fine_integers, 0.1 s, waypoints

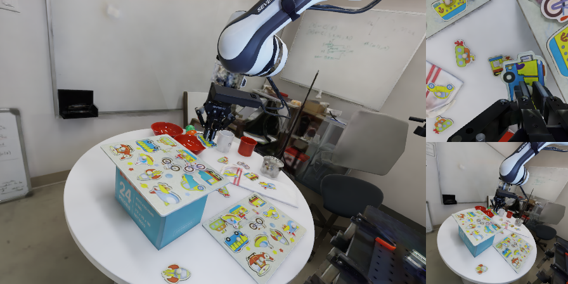R 635 44 226, 3 3 -100, 48 87 4, 11. Camera 254 499 485, 56 -72 -42, -69 -68 24
63451,4386,22643,7789,30235,601,1115

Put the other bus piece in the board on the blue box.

65608,7081,23772,7754,30469,-15,49
